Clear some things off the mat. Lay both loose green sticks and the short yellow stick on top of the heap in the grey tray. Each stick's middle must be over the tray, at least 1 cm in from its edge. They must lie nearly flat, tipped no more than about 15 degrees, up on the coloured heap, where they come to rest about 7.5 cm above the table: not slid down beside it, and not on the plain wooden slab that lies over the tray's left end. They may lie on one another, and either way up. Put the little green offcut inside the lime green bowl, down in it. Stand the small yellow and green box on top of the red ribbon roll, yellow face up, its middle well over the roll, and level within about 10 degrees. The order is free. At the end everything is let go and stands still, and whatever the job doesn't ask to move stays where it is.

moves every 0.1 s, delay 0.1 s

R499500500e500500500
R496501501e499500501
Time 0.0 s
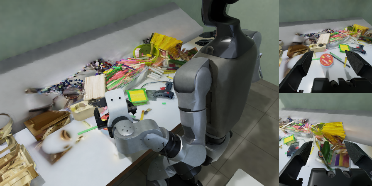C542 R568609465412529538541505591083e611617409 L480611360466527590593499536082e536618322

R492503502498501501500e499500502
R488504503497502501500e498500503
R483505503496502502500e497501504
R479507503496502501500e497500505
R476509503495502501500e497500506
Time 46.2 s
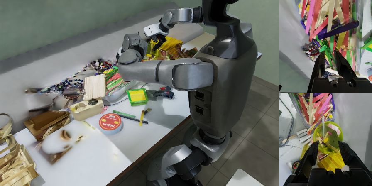C542 R513620462453586519453457577049e577577446 L479632434465589529542543420021e495589376

L500488483494510499500
L505496483494509498500
L504500482495507497500
L503501481495507497500
L502502480495506497500
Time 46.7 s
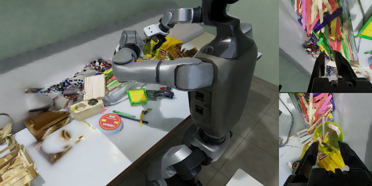C542 R513620462453586519453457577049e577577446 L478628428468590528531538413021e491585371

L503501482496506497500
L503500482496506497500
L504500483496507497500e495491484
L503500482496506497500e495490484
L503501481496506498500
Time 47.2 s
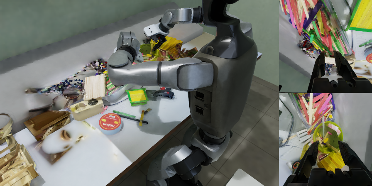C542 R513620462453586519453457577049e577577446 L478627421471592525523533408021e488583364

L503502481496506498500
L502501482496506498500
L503502482495507497500
L503503481495507497500
L502503480495507497500
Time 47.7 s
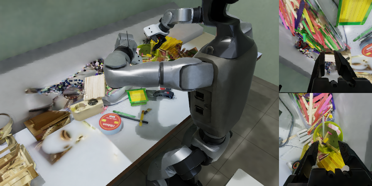C542 R513620462453586519453457577049e577577446 L477626413473594523514528405021e487579357

L502503481495506497500
L502502481496506497500
L502502485497505497500
L502504485496506497500
L503506486496507497500e501494490
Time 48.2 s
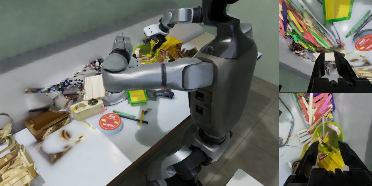C542 R513620462453586519453457577049e577577446 L477626406477595520505522403021e487577351

L502508482495507497500e501494489
L502510480494507497500
L503509483495506497500
L502511485495506497500
L502513485495507497500
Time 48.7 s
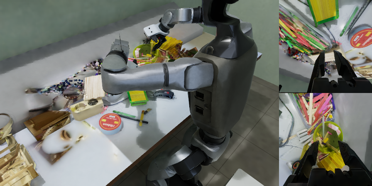C542 R513620462453586519453457577049e577577446 L477628401480596517495516402021e487575347

L501515484494507497500
L499515484494507498500
L500513486495506498500
L500514488495505498500
L500515489496504498500
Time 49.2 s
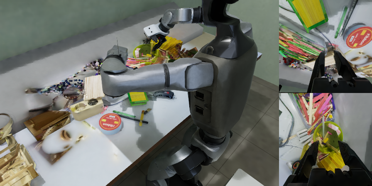C542 R513620462453586519453457577049e577577446 L477633396483598513483510402021e488576346

L500516490496504498500
L501515491496504498500
L500513492496503498500
L501512493496503498500
L501512493497502498500
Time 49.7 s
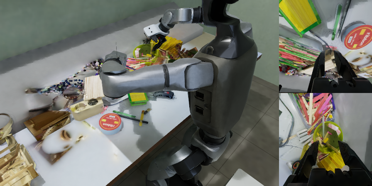C542 R513620462453586519453457577050e577577446 L477638394485598510475506403021e487577346

L502511493497502498500
L501510493497501498500
L502509494498501498500
L501509494498501498500
L502509494
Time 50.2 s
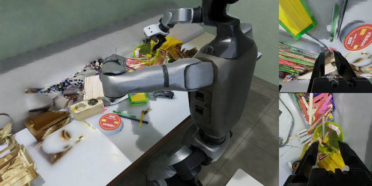C542 R513620462453586519453457577050e577577446 L477641393486599508471504404021e487578346

L501509495497501499500
L502509495497501498500
L502509495497501498500
L501509494
L502509494498501498500
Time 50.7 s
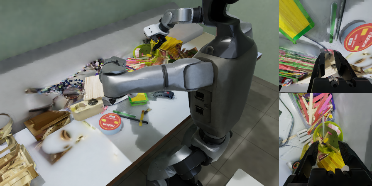C542 R513620462453586519453457577050e577577446 L477643392486599507469502405021e487579347

L502509494
L502509494498501498500
L502509495497501498500
L502507495
L502505495
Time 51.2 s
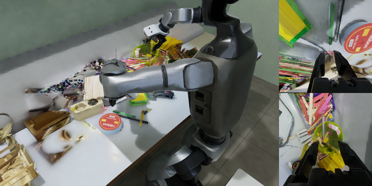C542 R513620462453586519453457577050e577577446 L477645392486599506466501406021e487580348

L501503495
L501503495
L501503496
L501502497
L501501498
